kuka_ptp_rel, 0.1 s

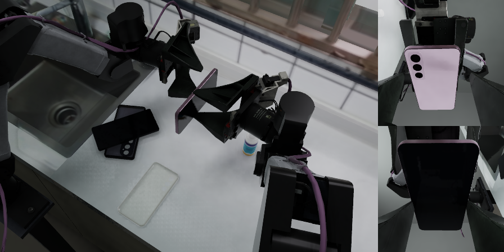R joints 20 107 54 52 -64 91, 327 -12 212, 10 99 -1, -2 0 -100, 68. L joints -16 113 63 51 65 -91, 373 25 216, 15 -99 1, -1 0 100, 87. Camera -59 -235 769, 48 31 -82, 55 -84 0

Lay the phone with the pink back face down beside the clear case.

R: GRIP(27.8)
L: PTP_REL {A1 -0.26, A2 0.01, A3 -0.01, A4 0.06, A5 0.04, A6 -0.01}
